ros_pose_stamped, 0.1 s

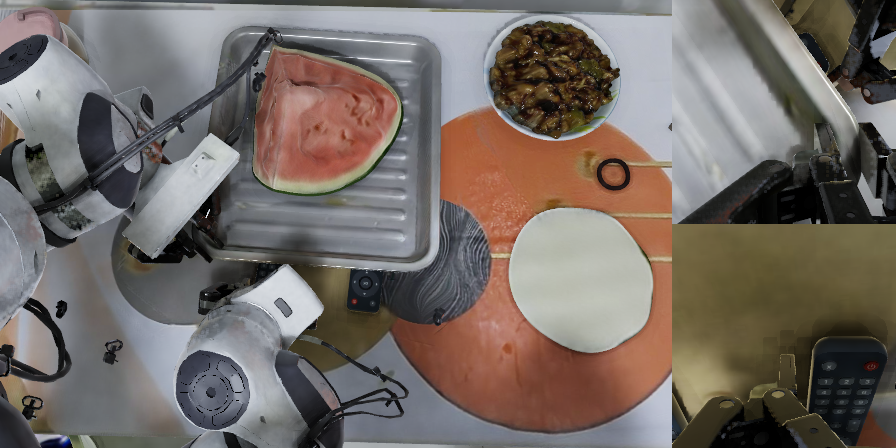R 342 66 24, 45 -7 -89, 15 99 0, 55. L 380 133 102, -28 -37 -89, -78 62 -2, 18. Camera 113 -14 1100, 28 -1 -96, -2 -100 0
right_pose: {position: {x: 0.3415, y: 0.0658, z: 0.0237}, orientation: {x: 0.075, y: 0.970, z: -0.020, w: 0.232}}
right_gripper: {position: 0.0545}
left_pose: {position: {x: 0.3798, y: 0.1325, z: 0.1018}, orientation: {x: 0.422, y: -0.875, z: 0.110, w: 0.211}}
left_gripper: {position: 0.0177}

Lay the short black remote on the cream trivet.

right_pose: {position: {x: 0.3439, y: 0.0666, z: 0.0211}, orientation: {x: 0.074, y: 0.969, z: -0.019, w: 0.233}}
right_gripper: {position: 0.0550}
left_pose: {position: {x: 0.3797, y: 0.1326, z: 0.1020}, orientation: {x: 0.421, y: -0.875, z: 0.110, w: 0.211}}
left_gripper: {position: 0.0003}
